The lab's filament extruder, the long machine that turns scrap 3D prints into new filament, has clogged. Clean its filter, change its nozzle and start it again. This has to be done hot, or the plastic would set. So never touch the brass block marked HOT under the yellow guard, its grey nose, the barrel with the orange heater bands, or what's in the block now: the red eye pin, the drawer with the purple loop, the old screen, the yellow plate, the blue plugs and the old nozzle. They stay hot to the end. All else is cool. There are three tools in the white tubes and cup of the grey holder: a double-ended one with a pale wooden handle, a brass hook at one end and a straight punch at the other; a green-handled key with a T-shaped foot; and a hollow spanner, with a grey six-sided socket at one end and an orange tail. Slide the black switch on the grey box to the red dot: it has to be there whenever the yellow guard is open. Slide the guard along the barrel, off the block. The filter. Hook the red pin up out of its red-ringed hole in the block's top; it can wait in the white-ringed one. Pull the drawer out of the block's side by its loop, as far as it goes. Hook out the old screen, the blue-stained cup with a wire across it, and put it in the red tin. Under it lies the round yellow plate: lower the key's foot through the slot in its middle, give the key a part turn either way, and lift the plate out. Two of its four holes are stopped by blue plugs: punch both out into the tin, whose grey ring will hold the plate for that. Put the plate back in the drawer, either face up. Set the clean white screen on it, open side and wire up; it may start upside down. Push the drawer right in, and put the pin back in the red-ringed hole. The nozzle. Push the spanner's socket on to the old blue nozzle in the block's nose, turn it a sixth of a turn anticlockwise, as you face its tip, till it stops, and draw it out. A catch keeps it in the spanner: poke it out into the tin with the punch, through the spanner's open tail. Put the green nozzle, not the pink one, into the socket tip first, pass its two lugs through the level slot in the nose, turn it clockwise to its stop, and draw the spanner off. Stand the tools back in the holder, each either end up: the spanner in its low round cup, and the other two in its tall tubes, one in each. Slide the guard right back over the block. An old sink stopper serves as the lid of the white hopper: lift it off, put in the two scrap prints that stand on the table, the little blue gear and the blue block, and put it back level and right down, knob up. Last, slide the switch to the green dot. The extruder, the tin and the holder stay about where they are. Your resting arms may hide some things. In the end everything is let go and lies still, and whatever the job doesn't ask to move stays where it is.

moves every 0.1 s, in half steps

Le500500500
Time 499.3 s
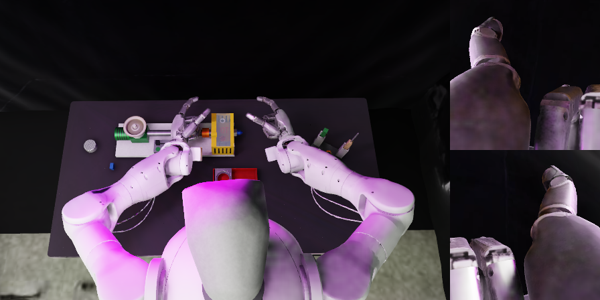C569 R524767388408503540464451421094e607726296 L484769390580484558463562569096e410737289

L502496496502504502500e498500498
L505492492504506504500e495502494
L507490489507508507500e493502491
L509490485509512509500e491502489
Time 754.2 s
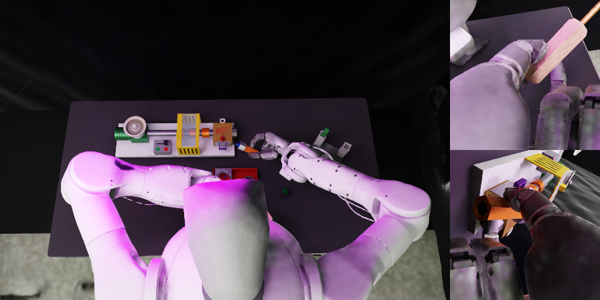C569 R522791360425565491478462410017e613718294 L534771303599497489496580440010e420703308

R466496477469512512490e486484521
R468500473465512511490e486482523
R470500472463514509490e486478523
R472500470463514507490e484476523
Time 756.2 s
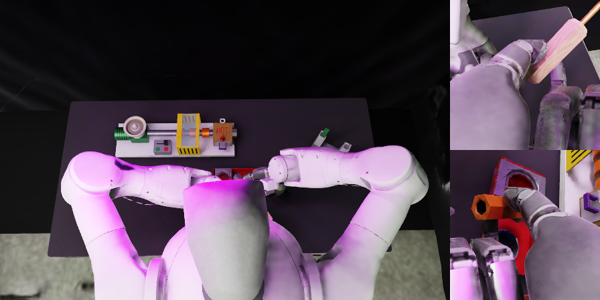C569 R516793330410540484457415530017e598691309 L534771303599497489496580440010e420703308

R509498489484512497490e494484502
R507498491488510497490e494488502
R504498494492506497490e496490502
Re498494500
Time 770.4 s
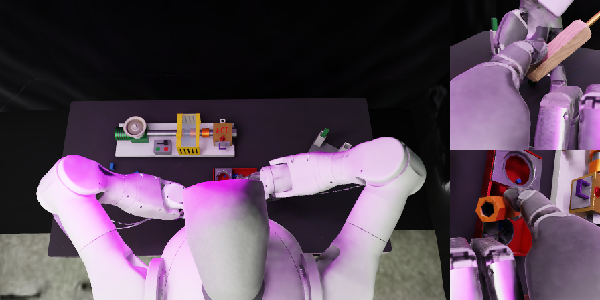C569 R518792329419559500442421521017e592683311 L510769314590466528544563436010e411697302

L416510517493470483492e441526457
L465506505496488494492e477510482
L494502500
hold
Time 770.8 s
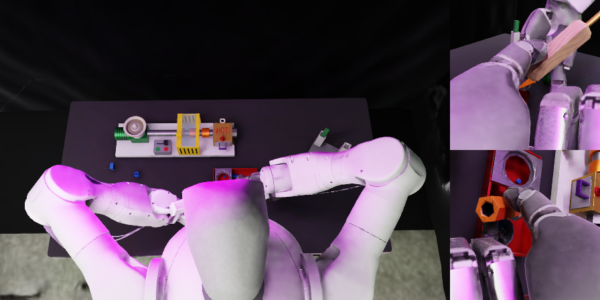C569 R518792329419559500442421521017e592683311 L503770315585462537553559439010e405700298

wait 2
L499498532506494502492e500502500
L493494616520476506492e498510498
L473478711531454509492e494520496
L441450764537440509492e493524493
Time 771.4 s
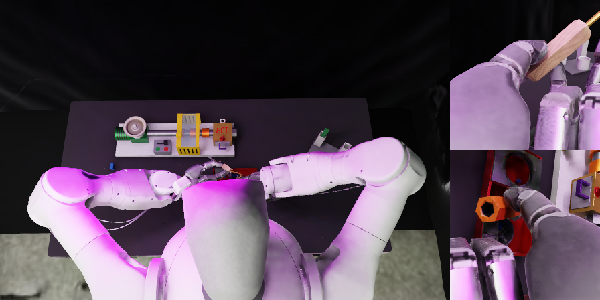C569 R518792329419559500442421521017e592683311 L499766347577459549561571464010e404703297

L406422767536432507492e493522491
L390418720528438502492e493518493
L417442634516460499492e496512496
L464478549504484498492e498506498
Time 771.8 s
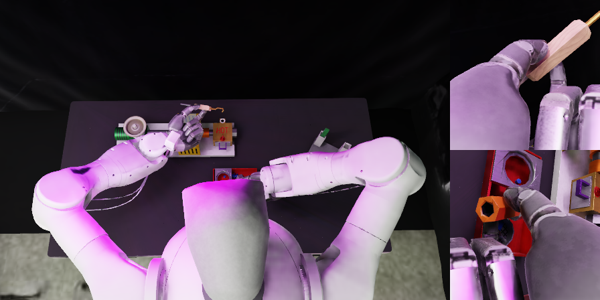C569 R518792329419559500442421521017e592683311 L481752385556450566566575500010e403706296

L493496507
hold
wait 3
Re502500500
R496498502502498502490e502502500
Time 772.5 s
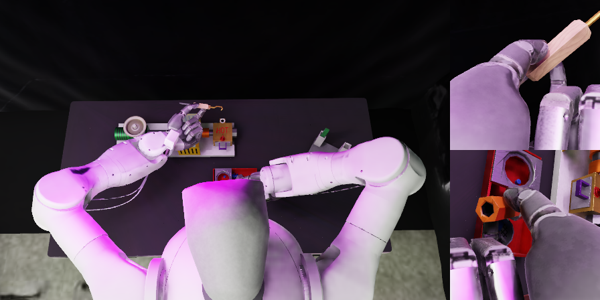C569 R517792329419559500442421521017e592683311 L480752385556450567567575500010e403706296

R492496503504494504490e504502498
R488492505505492506490e506504498
R486490505507490507490e506504496
R482488505509486509490e508506497
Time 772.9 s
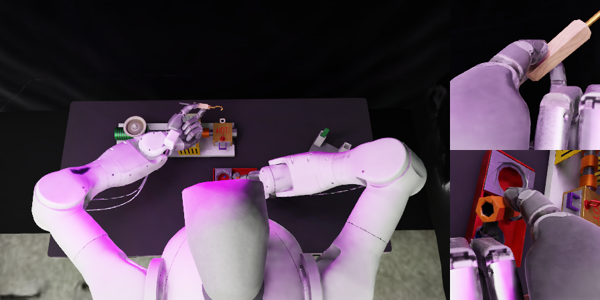C569 R514790331416555497445417512017e593684311 L480752385556450567567575500010e403706296

R480486504511482511490e510508497
R478484504513480511490e510508497
R476480504515480513490e512510495
R476478502515478513490e514510495
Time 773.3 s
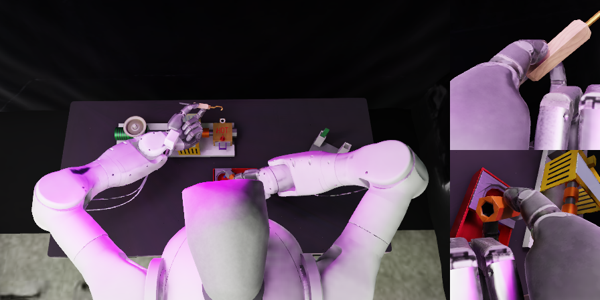C569 R509786331413548489452412495017e596685310 L480752385555450567567575500010e403706296

R476478500517474513490e514510495
R476476498519472514490e515512493
R478476498521472514490e515512493
R480476494521470512490e517512493
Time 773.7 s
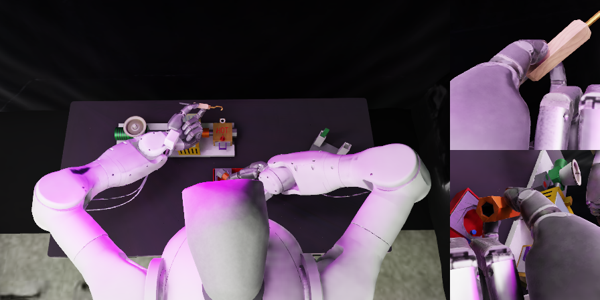C569 R504781331412541477465410473017e599688308 L480752385555450567567575500010e403706296

R485476493521468510490e517514491
R489480491523466510490e517514491
R493482489523466508490e517514489
R497484488526466506490e519514489
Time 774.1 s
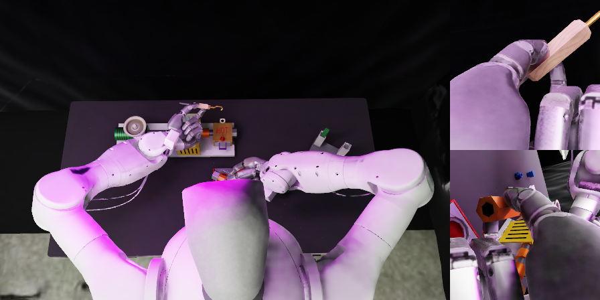C569 R502776329417541462481416450017e602691306 L480752385555450567567575500010e403706296

R503488488526464504490e519514487
R507492489526464502490e519514487
R513498489528464498490e519514487
R519502491529464494490e519514485
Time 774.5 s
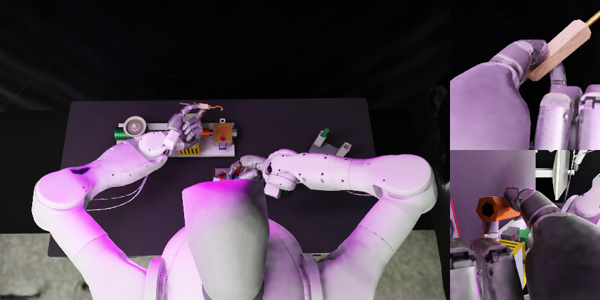C569 R503775326430551450498428430017e606694304 L480752385555450567567575500010e403706296

R527508494529466492490e519514485
R532512499529468490490e519512485
R536516501529468488490e517512485
R542520507529470484490e517512485
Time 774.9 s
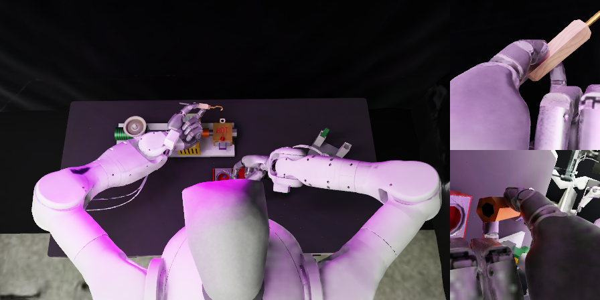C569 R511778326448567447513445417017e610696301 L480752385555450567567575500010e403706296

R545522512530472482490e517512483
R549522516530472480490e517512483
R554522522528474478490e515510483
R558522527528478476490e515510483
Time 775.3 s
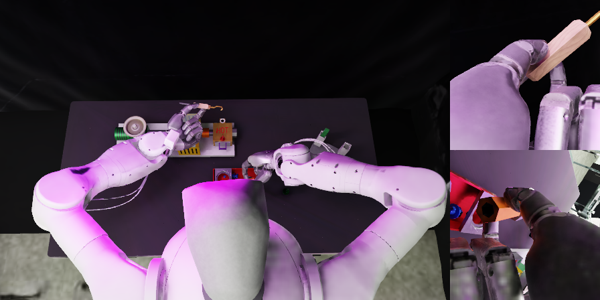C569 R521783330470585456524462411017e613699297 L480752385555450567567575500010e403706296

R560522531528480474490e515510483
R562520533526482474490e513508485
R565516537526484474490e513506483
R565514539526486472490e513508483
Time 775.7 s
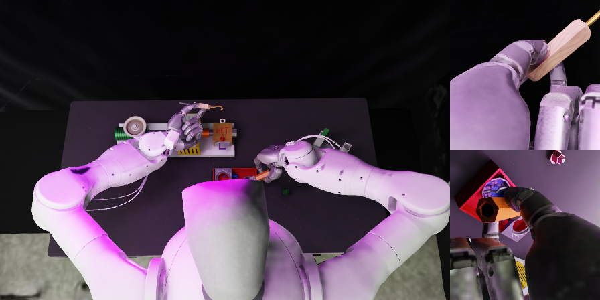C569 R535787337494596472530475408017e616700294 L480752385555450567567575500010e403706296

R563510539524488472490e511508485
R563506539522490474490e511506485
R561502539522492476490e511504485
R557500537520494476490e509504487
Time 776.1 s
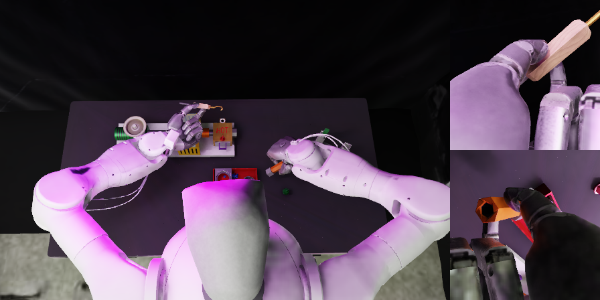C569 R548788346515598489533484407017e618702291 L480752385555450567567575500010e403706296

R555496535520496478490e509504489
R552494532518496479490e509502489
R546494528514498481490e507502491
R538494525513498483490e505504492
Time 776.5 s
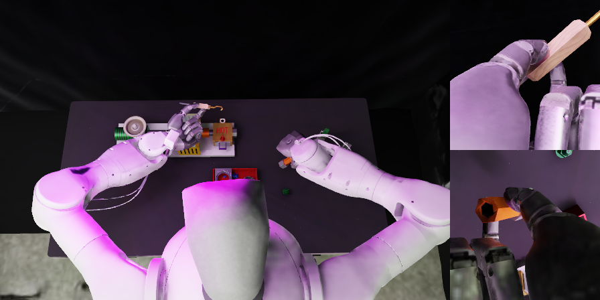C569 R558787352529596501534491406017e620702289 L480752385555450567567575500010e403706296

R532492521511498485490e505502492
R527494516509500489490e504502494
R519496512507500493490e502500494
R511496507e502500496
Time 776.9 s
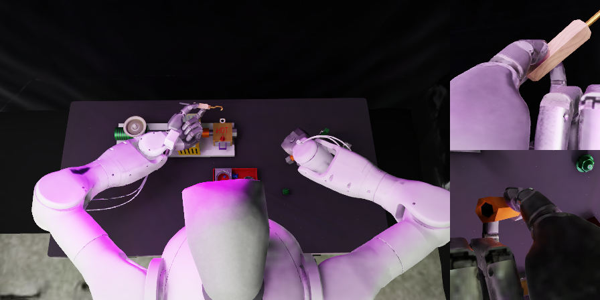C569 R563785355536593507534493406017e620703288 L480752385555450567567575500010e403706296

R504498502e502500498
hold
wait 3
R520506504503500492490e500502500
R563518509506502470490e500506500
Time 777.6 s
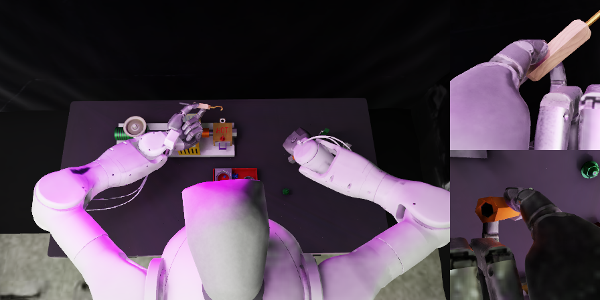C569 R567786356542590508533493406017e621703288 L480752385555450567567575500010e403706296

R605522511510502449490e500512500
R621516512511502439490e500516500
R609504511513502443490e498514500
R570498506509500463490e500510500
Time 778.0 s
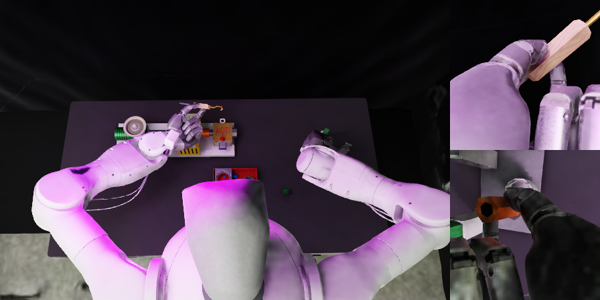C569 R590789358574566514529489405017e621706287 L480752385555450567567575500010e403706296

R526500502503500486490e500504500
R506500500
hold
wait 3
R498506500
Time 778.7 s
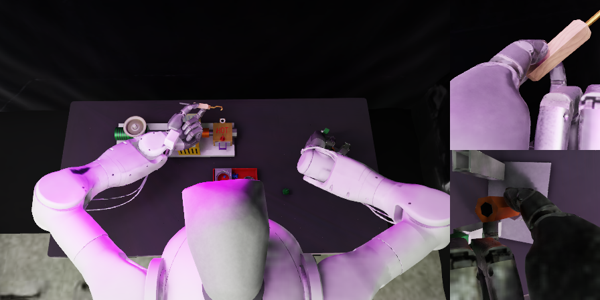C569 R592789358576563515528488405017e620706287 L480752385555450567567575500010e403706296

R496514498502502500490
R496520498
R498520500
R500516500
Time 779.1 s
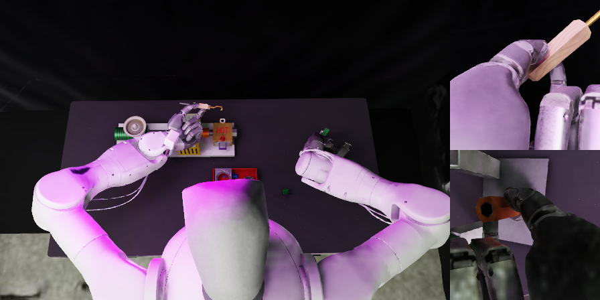C569 R592792358576563515527489404017e620708288 L480752385555450567567575500010e403706296

R500512498
R500508500
R500506500
R500504500500500500520
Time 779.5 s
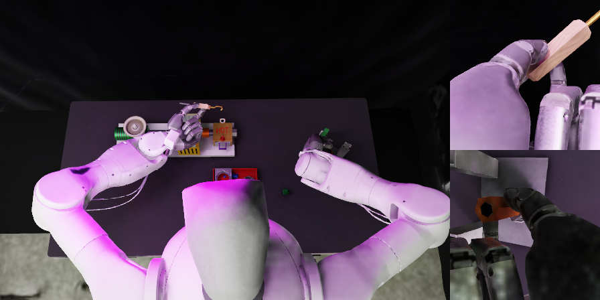C569 R592793358577563515527490404017e619708289 L480752385555450567567575500010e403706296

R500502498500500500520
R500502498500500500516
hold
hold
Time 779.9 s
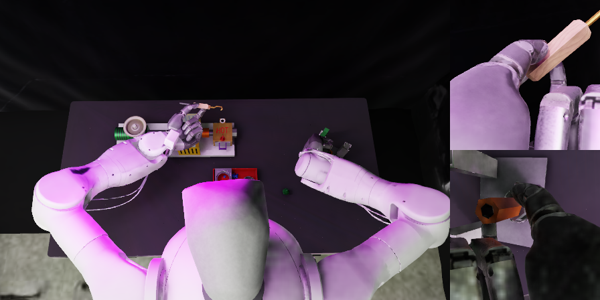C569 R592794358576563515527490404033e619708289 L480752385555450567567575500010e403706296

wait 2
R494492500
R488484497
R486478499
R486476499
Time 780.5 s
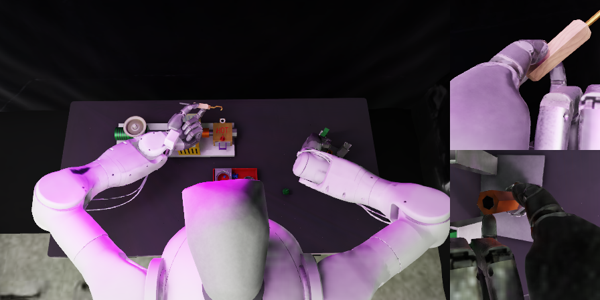C569 R589791357577563515527489404033e619708289 L480752385555450567567575500010e403706296

R484474499
R484474499
R490484499
R492486499
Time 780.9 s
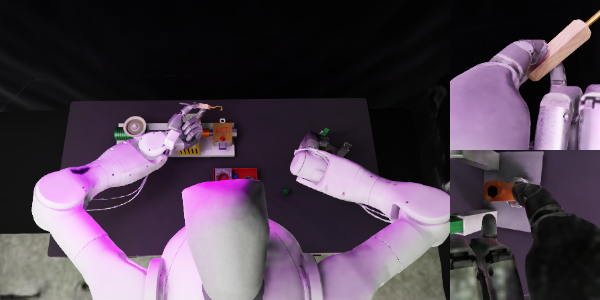C569 R587786357577563515527489404033e619707289 L480752385555450567567575500010e403706296

R488480499
R492486499
R498496500
hold
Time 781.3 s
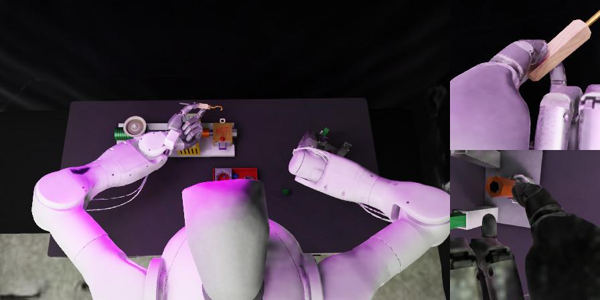C569 R585784357577563515527490404033e619707289 L480752385555450567567575500010e403706296

hold
R500502498498502502500e500500500
R496506494493506507500e500502498
R493512487489510515500e502506496
R487518481484516523500e505508492
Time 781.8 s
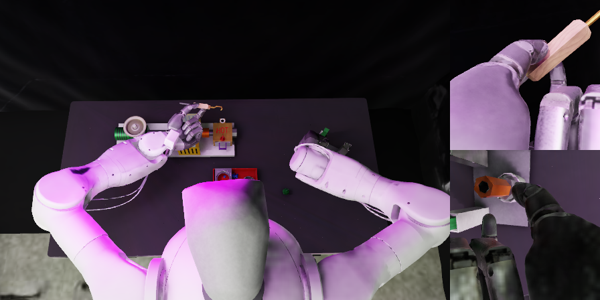C569 R584786355572569506522485404033e620707288 L480752385555450567567575500010e403706296

R480520476481522531500e505510492
R472516472479524536500e505510490
R464512471477526540500e505512488
R454504472476528546500e505514486
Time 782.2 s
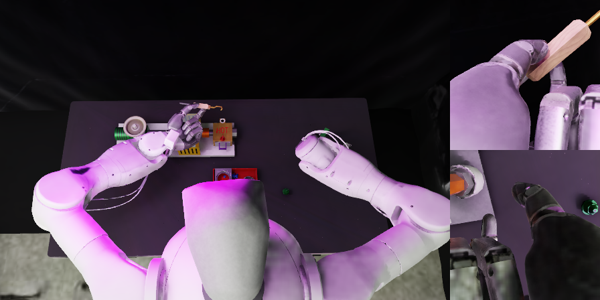C569 R577789349548586481510474404033e621710286 L480752385555450567567575500010e403706296

R448494476476530550500e507514485
R443484481476530552500e507512485
R441472487478528554500e507510485
R442458495482528555500e507510485
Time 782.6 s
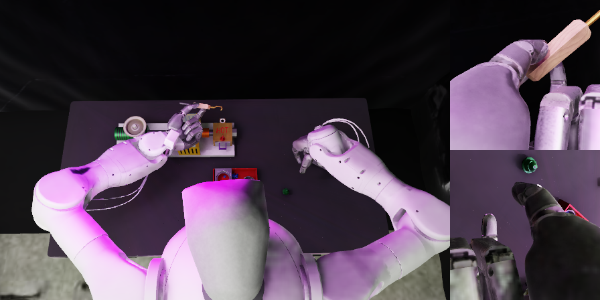C569 R564784345505591459502459409033e622712283 L480752385555450567567575500010e403706296

R448450502484526553500e507508485
R453444508486524549500e505508486
R461440513488522545500e505508488
R469442514491518539500e505506488
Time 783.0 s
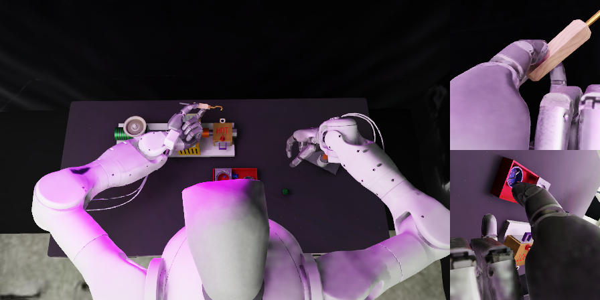C569 R555772347466581453503451413033e623714280 L480752385555450567567575500010e403706296

R477450512493514534500e505504490
R485462511496510524500e503502492
R493478507497506514500e502500496
R498492504500504506500e500500498
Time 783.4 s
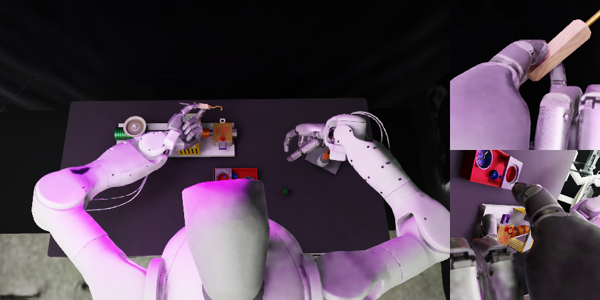C569 R552765349451574453505449414033e624714279 L480752385555450567567575500010e403706296

hold
hold
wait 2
R496498500e500500502
R490496497498500504500e498502502
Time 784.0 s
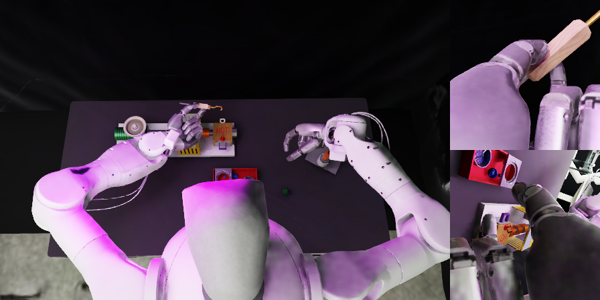C569 R551765348450573454505449414033e624714278 L480752385555450567567575500010e403706296

R480494494495502510500e498506500
R473490492495502516500e498508498
R465486491492504521500e498510498
R457480488490506525500e498512498
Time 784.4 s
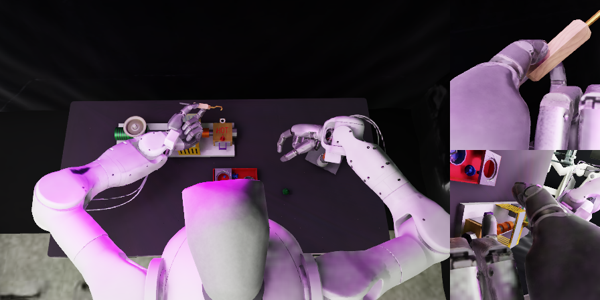C569 R545762347440563451510445417033e624716278 L480752385555450567567575500010e403706296

R451476488488508529500e496516498
R449472488485510533500e496518496
R449466490483510537500e496518496
R450460492481512539500e496520494
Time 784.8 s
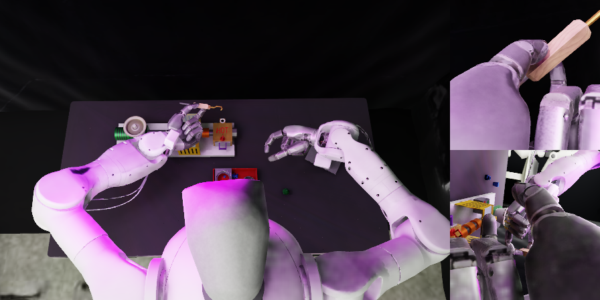C569 R534755345423540451518439423033e623720277 L480752385555450567567575500010e403706296

R452456494479516540500e497522492
R458452499477518542500e495524490
R464450503472518546500e495526490
R471448508470520546500e495526488
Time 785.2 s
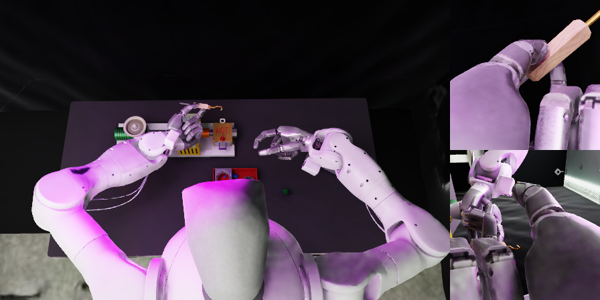C569 R526744345409502458529433432033e622725275 L480752385555450567567575500010e403706296

R481450515466522545500e495528486
R490454521464524545500e493528483
R500460526460524545500e493528481
R510466531458524545500e494528479
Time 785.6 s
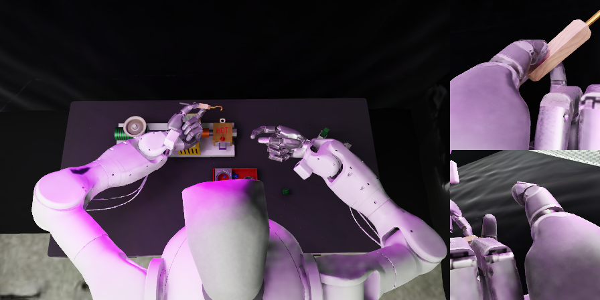C569 R524735350410462480543428446033e621731271 L480752385555450567567575500010e403706296

R519476534456526545500e494528475
R527488536452526544500e494526473
R533500537450524542500e494526471
R537510535451524540500e492526469
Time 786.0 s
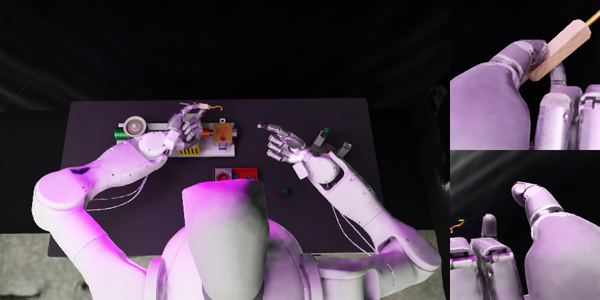C569 R531733358427434516558427463033e619736266 L480752385555450567567575500010e403706296

R541522533449522540500e493524467
R544534530447520540500e493520467
R544544524447520538500e495518465
R543552517447518536500e493518463
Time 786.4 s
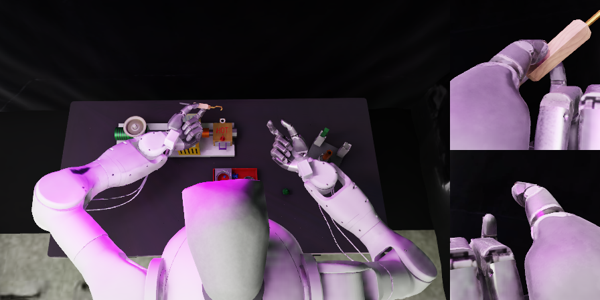C569 R540740364453430554574436481033e618741259 L480752385555450567567575500010e403706296

R539558509447516534500e493516463
R536562503449514534500e493514463
R532564497451512534500e493512465
R527562490453510532500e495510465
